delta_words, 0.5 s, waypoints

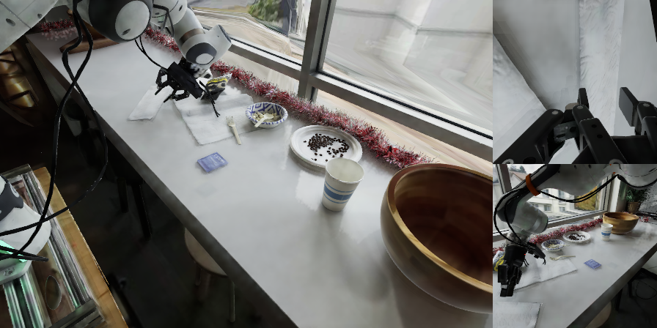R -316 498 942, -73 68 4, -68 -73 3, 37. Camera 536, 1 67 75, 100 -2 0

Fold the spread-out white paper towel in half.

R right 23 up 107 near 3 tipnear 1 tipright 16 open 51
